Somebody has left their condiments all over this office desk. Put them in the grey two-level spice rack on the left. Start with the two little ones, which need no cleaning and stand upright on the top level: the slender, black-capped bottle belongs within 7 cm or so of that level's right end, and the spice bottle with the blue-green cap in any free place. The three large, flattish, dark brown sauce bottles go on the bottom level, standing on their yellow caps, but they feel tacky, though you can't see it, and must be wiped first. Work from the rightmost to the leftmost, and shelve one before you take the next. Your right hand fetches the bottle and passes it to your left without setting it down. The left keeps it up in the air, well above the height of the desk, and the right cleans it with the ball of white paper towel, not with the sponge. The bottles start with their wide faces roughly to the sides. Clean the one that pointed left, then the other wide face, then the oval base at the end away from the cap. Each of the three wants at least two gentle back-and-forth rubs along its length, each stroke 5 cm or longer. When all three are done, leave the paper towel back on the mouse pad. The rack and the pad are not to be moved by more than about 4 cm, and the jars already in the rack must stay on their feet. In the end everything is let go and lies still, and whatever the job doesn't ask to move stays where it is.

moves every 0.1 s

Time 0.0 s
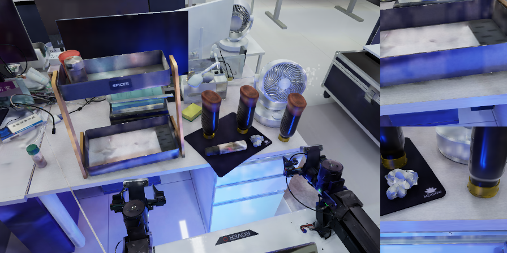C543 R600693413479526594598503521088 L458689376483522596598508516088

L504500502499499498476
L507500505499497496476
L511498509498493492487
L513493512499490489500
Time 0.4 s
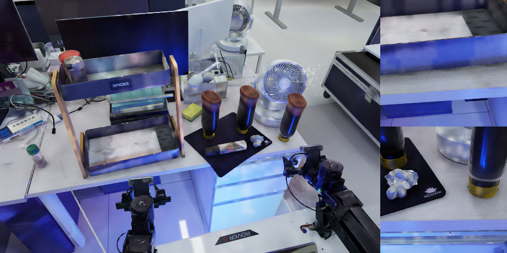C543 R600693413479526594598503521088 L463692378483529594598503517065

L518491516499487485500
L520491518499485483500
L523492520499483481500
L524493520499483480500
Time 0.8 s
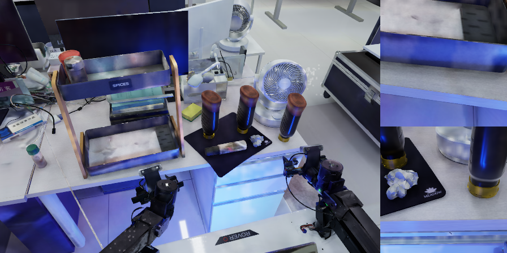C543 R600693413479526594598503521088 L473690385475539589594487532065

L525495520498483480500
L525497518497484481500
L525499517496484481500
L525500517495485481500
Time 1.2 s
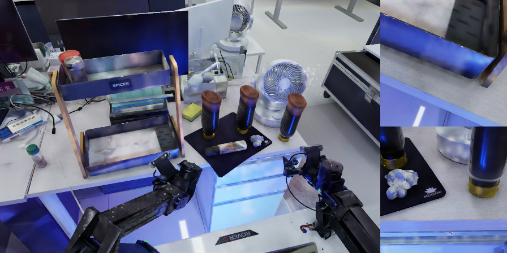C543 R600693413479526594598503521088 L484689393471550582581468549065

L525500517495485482500
L526501517495485482500
L528502516494486482500
L528502516494486482500
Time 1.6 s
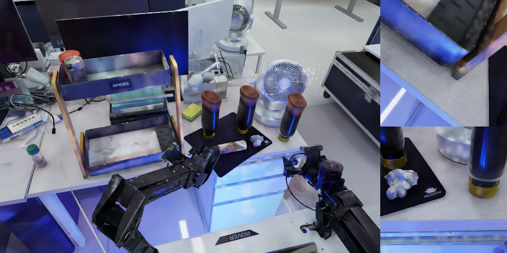C543 R600693413479526594598503521088 L496689401470562573562455564065

L528501516494487482500
L527502515494487482500
L528501515494487482500
L528502515493486483500
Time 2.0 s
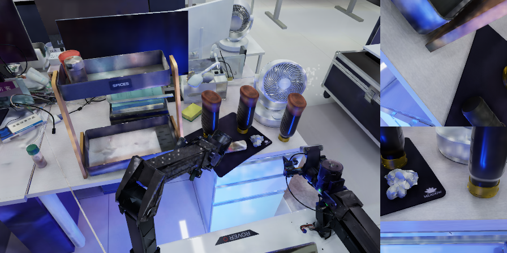C543 R600693413479526594598503521088 L508689409476573564539447576065

L528502515493486483500
L527502515493487483500
L527501515493487483500
L527500516493487483500
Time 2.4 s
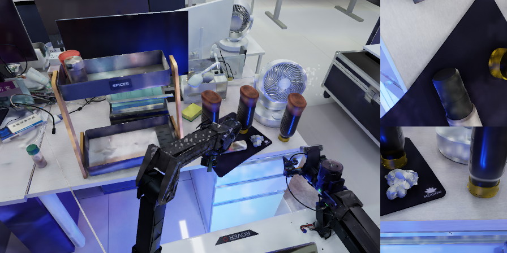C543 R600693413479526594598503521088 L520689417484582554514447584065

L527501515493487484500
L523501512494488485500
L516502507495491490500
L512501506496493492500
